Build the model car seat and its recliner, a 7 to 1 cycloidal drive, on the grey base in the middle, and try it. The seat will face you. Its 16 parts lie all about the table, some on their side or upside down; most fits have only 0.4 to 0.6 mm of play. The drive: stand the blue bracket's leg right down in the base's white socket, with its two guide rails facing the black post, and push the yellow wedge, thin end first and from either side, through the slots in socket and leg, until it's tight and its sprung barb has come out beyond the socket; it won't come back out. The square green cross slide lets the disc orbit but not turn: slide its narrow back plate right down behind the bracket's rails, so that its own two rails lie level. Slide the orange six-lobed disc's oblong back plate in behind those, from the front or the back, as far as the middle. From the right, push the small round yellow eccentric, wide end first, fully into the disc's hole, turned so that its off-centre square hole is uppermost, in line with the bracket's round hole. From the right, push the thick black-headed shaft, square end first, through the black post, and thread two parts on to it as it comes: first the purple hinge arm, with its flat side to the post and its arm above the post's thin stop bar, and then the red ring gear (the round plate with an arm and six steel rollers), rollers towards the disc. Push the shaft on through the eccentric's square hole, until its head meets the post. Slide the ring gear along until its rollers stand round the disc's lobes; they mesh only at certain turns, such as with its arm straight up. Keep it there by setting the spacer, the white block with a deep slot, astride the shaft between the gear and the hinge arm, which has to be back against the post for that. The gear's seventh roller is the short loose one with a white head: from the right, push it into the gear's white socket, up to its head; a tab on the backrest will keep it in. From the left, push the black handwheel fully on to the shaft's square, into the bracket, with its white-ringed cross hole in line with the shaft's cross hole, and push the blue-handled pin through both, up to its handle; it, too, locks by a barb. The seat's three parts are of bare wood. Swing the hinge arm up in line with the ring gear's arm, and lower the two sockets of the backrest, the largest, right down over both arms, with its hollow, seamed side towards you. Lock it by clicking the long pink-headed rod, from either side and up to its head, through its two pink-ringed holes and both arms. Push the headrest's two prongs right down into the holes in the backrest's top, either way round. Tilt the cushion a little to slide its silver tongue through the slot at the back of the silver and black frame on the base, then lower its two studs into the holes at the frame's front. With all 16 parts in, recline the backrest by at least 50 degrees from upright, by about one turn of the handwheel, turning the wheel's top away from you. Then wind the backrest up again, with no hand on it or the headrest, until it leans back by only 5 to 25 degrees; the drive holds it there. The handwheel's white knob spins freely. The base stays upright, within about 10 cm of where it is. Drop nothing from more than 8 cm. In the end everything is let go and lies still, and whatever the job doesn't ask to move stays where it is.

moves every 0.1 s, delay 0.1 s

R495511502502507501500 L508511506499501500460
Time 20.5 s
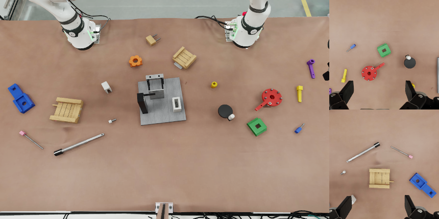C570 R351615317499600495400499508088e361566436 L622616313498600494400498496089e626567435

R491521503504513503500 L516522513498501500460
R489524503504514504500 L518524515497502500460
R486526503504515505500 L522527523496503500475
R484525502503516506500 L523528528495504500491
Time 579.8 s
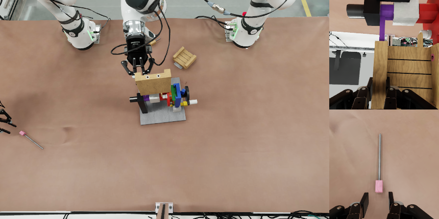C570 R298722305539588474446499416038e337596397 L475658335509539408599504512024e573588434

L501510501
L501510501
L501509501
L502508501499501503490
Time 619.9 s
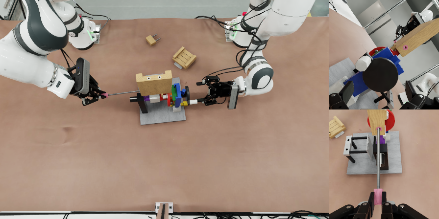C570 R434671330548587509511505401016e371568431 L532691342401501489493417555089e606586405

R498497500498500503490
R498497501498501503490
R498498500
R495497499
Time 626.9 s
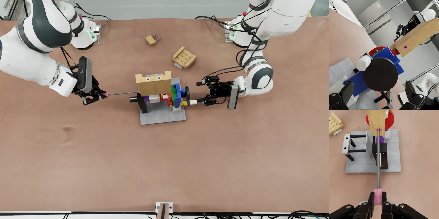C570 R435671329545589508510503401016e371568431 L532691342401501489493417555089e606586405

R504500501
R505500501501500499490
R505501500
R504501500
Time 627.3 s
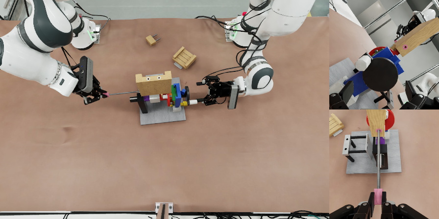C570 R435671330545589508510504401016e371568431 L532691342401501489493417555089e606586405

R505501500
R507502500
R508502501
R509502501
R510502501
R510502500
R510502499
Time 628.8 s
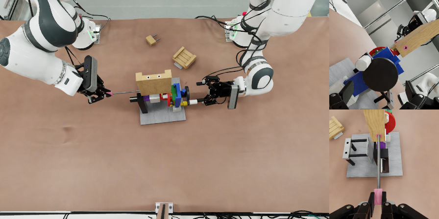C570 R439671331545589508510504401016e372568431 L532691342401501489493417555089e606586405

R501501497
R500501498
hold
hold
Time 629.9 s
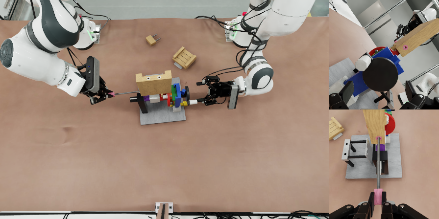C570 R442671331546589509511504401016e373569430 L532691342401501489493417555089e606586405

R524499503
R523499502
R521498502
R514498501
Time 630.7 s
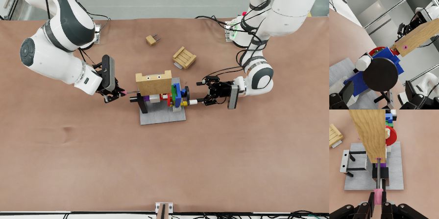C570 R454672332546588509511505401016e376570428 L532691342401501489493417555089e606586405

R508498500
R508498500
R504498499
R504498499
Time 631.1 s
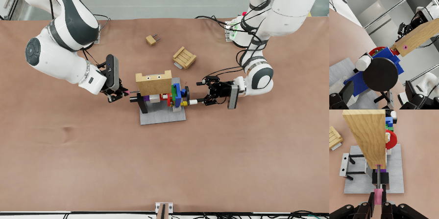C570 R458672333547588509511505401016e377571427 L532691342401501489493417555089e606586405

R503498499
R502498499
R500498499
R498498499
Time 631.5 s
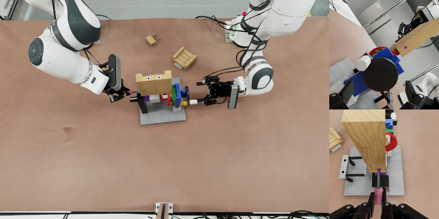C570 R460672333547588509511505401016e377571426 L532691342401501489493417555089e606586405

R497498499
R497498499
R497498499
R497498499
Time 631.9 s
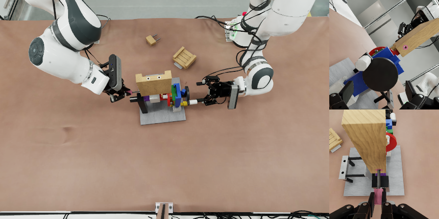C570 R460672333546588509510505401016e377571426 L532691342401501489493417555089e606586405

R497498499
R497498500
R498499500
R498499501
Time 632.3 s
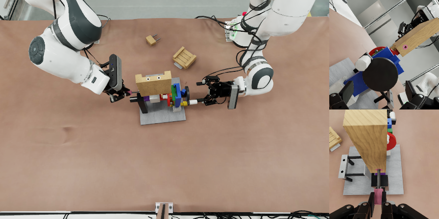C570 R460671332545589509510505401016e377571426 L532691342401501489493417555089e606586405

R498499501
R498499501
R498499501
R498499501
R498499501
R498499501
R498499501
R500499501
R502499501
R502499501
R503499501
R504499501
R505499501
R505499501
R506499501
R507499501
R507499501
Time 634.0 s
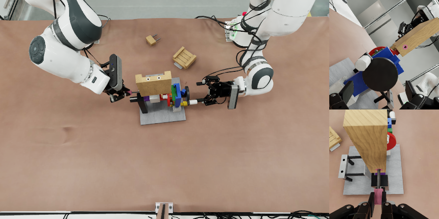C570 R460671332545589509510505401016e377571426 L532691342401501489493417555089e606586405

R508499501
R509499501
R510499501
R511500501
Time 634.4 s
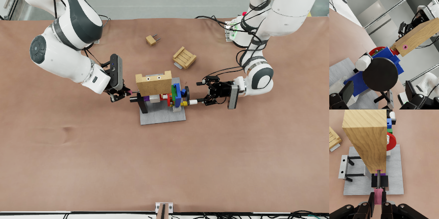C570 R460671333545589508510505401016e377571427 L532691342401501489493417555089e606586405

R512500501
R512500501
R511500500
R510500499
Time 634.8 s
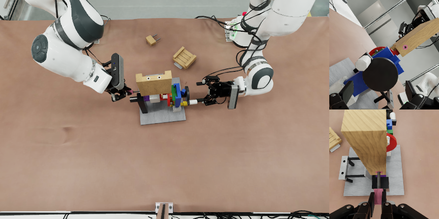C570 R461671333545589508510505401016e377571427 L532691342401501489493417555089e606586405

R509500499
R509500499
R509500499
R509500499
R508500498
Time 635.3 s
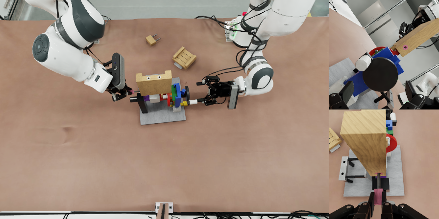C570 R462671333545589508510504401016e378571427 L532691342401501489493417555089e606586405

R506501498
R505501498
R503501498
R503501498
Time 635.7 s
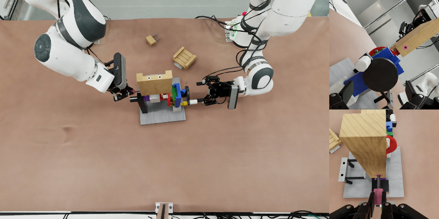C570 R463671333545589508510504401016e378571426 L532691342401501489493417555089e606586405

R502501499
hold
hold
hold
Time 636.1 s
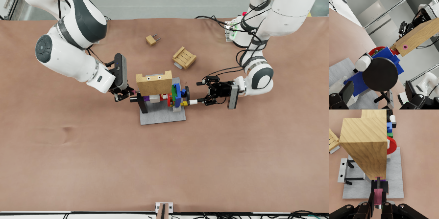C570 R464671333545589508510504401016e378572426 L532691342401501489493417555089e606586405

R501500500
R502500501
R505500501
R507500501
R508500501
R508500501
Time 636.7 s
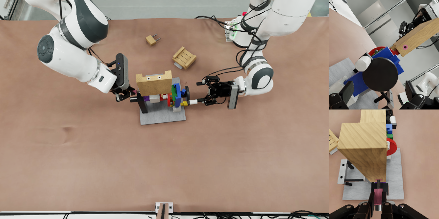C570 R465671333545589509510504401016e379572425 L532691342401501489493417555089e606586405

R508500501
R507500501
R505500500
R504499500
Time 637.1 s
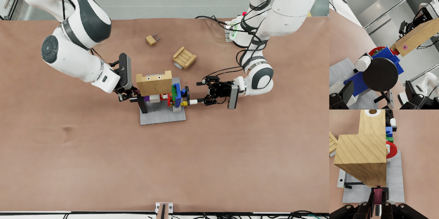C570 R468671333546589509510505401016e380572425 L532691342401501489493417555089e606586405

R504499500
R503499500
R503499500
R504499500
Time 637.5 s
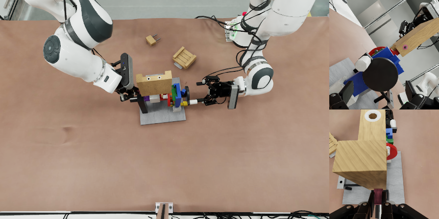C570 R469671334546589509510505401016e380573424 L532691342401501489493417555089e606586405

R504499500
R504500500
R504500500
R504500500
R504500500
R504500500
R503500500
R503500500
R503500500
R503500500
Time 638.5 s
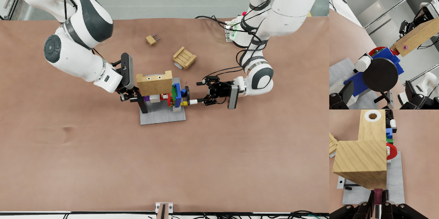C570 R469671334545589509510505401016e380573424 L532691342401501489493417555089e606586405

R503500500
R503500500
R503500500
R504500500
R505500500
R506500501
R507500501
R507500501
R507500501
R507500501
R507500501
R507500501
R507500501
R507500501
R507500501
R507500501
R507500501
R507500501
R507500501
R507500501
R504500501
R501499501
R501499501500500500530
R501499501500500500530
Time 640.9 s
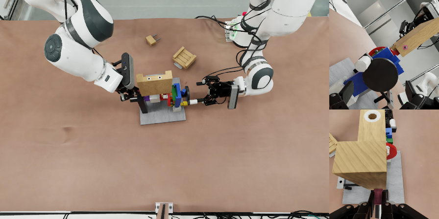C570 R469671334545589509510505401016e380573424 L532691342401501489493417555089e606586405

R501499501500500500530
R497501502500499500519
R494503502500499501506
R494503503
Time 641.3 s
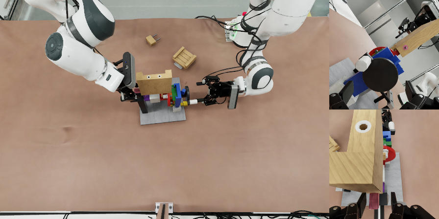C570 R471670333545589508509504401045e381573424 L532691342401501489493417555089e606586405

R494503503
R494503503
R494503503
R495503503
R495503503
R495502503
R481498503500499500500
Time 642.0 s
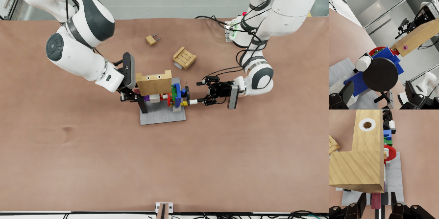C570 R470671334545589508510504401045e380573424 L532691342401501489493417555089e606586405

R468495503500500499500
R455492504
R447487509
R447483513
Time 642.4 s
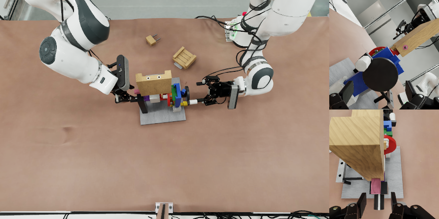C570 R462673332544590508511504401045e379572425 L532691342401501489493417555089e606586405

R463483515501501497500
R474489527500499498540
R482496539499498499540
R485501546499497500540
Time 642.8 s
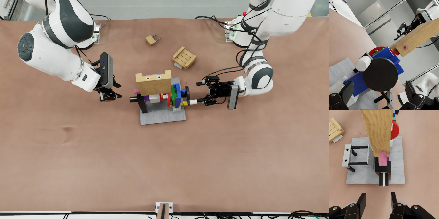C570 R450672335542590509512504401053e374569431 L532691342401501489493417555089e606586405

R492504551498496500528
R500505551497496501515
R507507551496496501500
R507504538496498500500
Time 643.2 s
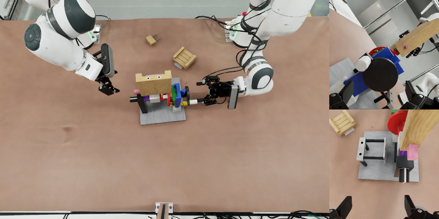C570 R447675348538592512518505402088e373566439 L532691342401501489493417555089e606586405

R507505537496498500500
R506506537496498501500
R508508541495498502500
R506504533496499501500
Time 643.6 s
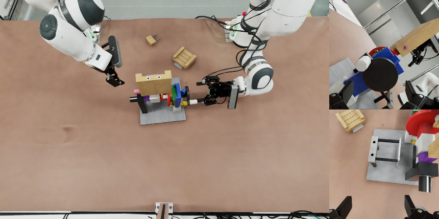C570 R450679359535593512523504403088e373565444 L532691342401501489493417555089e606586405

R506504535496499501500
R506504536496499502500
R507507540495499503500
R505504532496500502500
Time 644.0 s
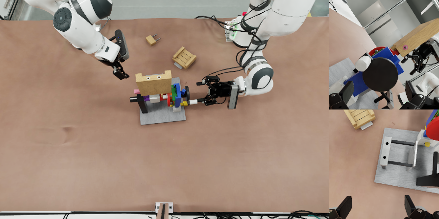C570 R453684370531594512529503404088e372564449 L532691342401501489493417555089e606586405

R505504533495500502500
R504505535495500503500
R505507539495499503500
R503504531496500503500
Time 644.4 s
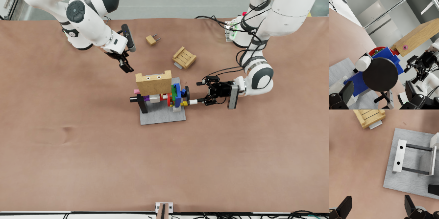C570 R456688381528595512532502405088e373564453 L532691342401501489493417555089e606586405

R503504531495499503500
R503505532495499503500
R504508537494498503500
R502504528495499503500
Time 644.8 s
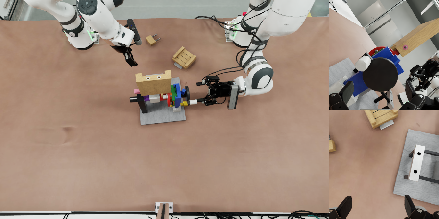C570 R459692392524596512537502407088e373564456 L532691342401501489493417555089e606586405

R502505530495499503500
R503505531494499503500
R505507535494498503500
R503504527494499502500
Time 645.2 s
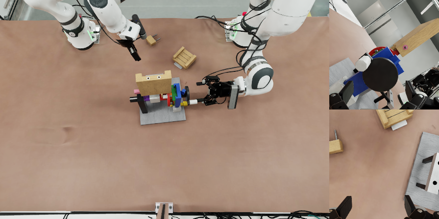C570 R461696402520597511541502409088e373564458 L532691342401501489493417555089e606586405

R503505528495499503500
R504506529495499503500
R506508534494499503500
R506506526495499502500
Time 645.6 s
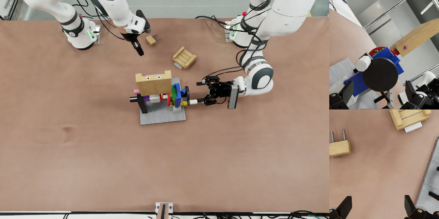C570 R463700413516598509545501411088e374564460 L532691342401501489493417555089e606586405

R507508528495499502500
R508510530496498502500
R510513535496498503500
R509511527497499502500
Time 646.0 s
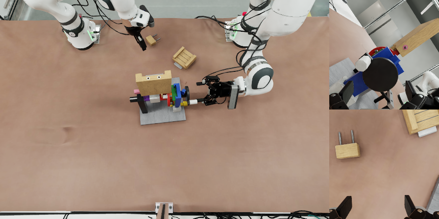C570 R465703423511599506549500413088e375564461 L532691342401501489493417555089e606586405

R511513529497499502500
R513515531498498502500
R515518537498498502500
R514515530
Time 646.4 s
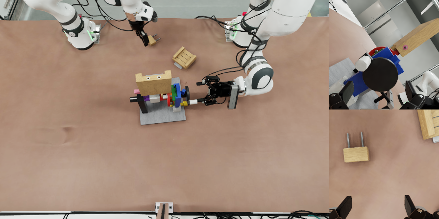C570 R466706433507600503553499415088e377565461 L532691342401501489493417555089e606586405

R517515532500499501500
R518515534499498501500
R521516539499498502500
R520513534
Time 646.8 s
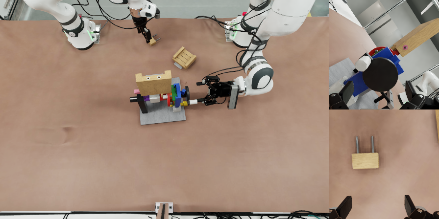C570 R467711442503600499557498418088e381566458 L532691342401501489493417555089e606586405

R520513532502500500500
R519513526502500500500
R518513524502500500500
R517513523502500500500
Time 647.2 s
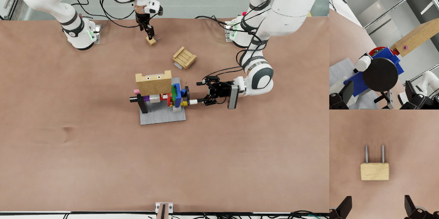C570 R470715451501600498560498420088e386567453 L532691342401501489493417555089e606586405

R516511520
R514511513
R513510508502502499500
R512510504502503499500
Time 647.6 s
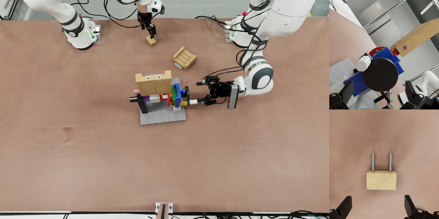C570 R471719456499600498562499421088e390569448 L532691342401501489493417555089e606586405

R512510503502503499500
R512511504502503498500
R512510504501503498500
R511508505501503498500
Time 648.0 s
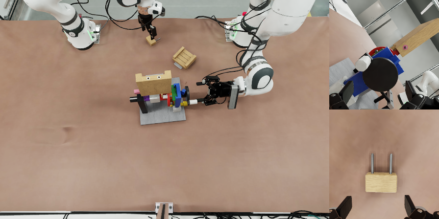C570 R471721456499600498562499421088e393570446 L532691342401501489493417555089e606586405

R511505504501503498500
R511502504501503498500
R511500502501503498500
R511500502501502498500
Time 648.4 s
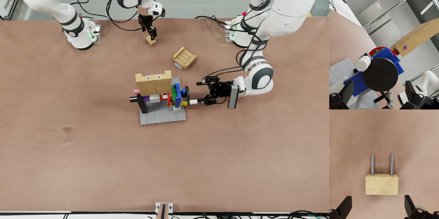C570 R471723456499600498562499421088e394571444 L532691342401501489493417555089e606586405

R510500502501502498500
R508501502
R505501502
R503501501
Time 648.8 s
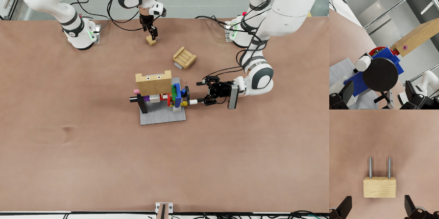C570 R473723457500600499560499420088e395571444 L532691342401501488493417555089e606586405

hold
hold
hold
hold
